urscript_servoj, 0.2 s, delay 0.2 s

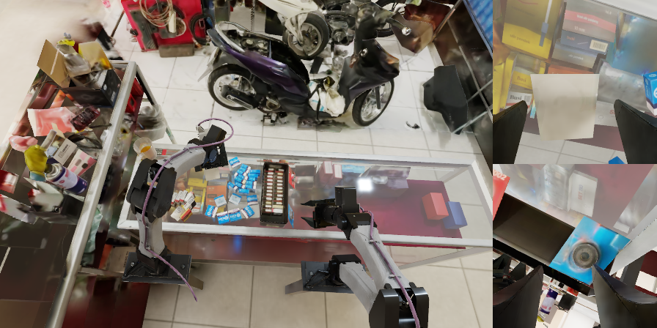R joints 6 55 26 -33 -17 91, 208 -205 80, 41 34 -85, -89 -7 -46, 46. L joints -23 115 78 -32 -15 -36, 400 167 35, 43 11 -90, 27 -96 1, 83. Camera -104 10 1003, 47 1 -88, 5 -100 1
servoj([0.0980, 0.9624, 0.4499, -0.5775, -0.3054, 1.5845]) # right
rq_move(120) # right
servoj([-0.4077, 1.9995, 1.3568, -0.5534, -0.2697, -0.6302]) # left
rq_move(12) # left

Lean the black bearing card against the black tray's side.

servoj([0.0654, 0.8855, 0.5025, -0.5088, -0.3506, 1.5817]) # right
rq_move(91) # right
servoj([-0.4064, 2.0062, 1.3150, -0.5266, -0.2643, -0.6378]) # left
rq_move(16) # left
